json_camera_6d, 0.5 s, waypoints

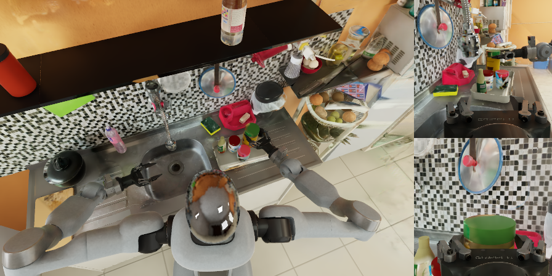R 238 -40 1296, -56 -65 51, 82 -49 28, 80. L -237 149 1137, 84 -32 43, 51 72 -47, 66. Camera 1243, -2 -54 -84
{"right": {"position": [0.238, -0.040, 1.296], "rotation": [-0.067, -0.582, -0.810, 0.825, -0.489, 0.284], "gripper": 0.080}, "left": {"position": [-0.237, 0.149, 1.137], "rotation": [0.162, -0.619, -0.768, 0.511, 0.719, -0.471], "gripper": 0.066}}

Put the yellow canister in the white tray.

{"right": {"position": [0.236, -0.024, 1.322], "rotation": [-0.063, -0.586, -0.808, 0.826, -0.485, 0.287], "gripper": 0.063}, "left": {"position": [-0.237, 0.149, 1.137], "rotation": [0.163, -0.618, -0.769, 0.511, 0.720, -0.470], "gripper": 0.066}}
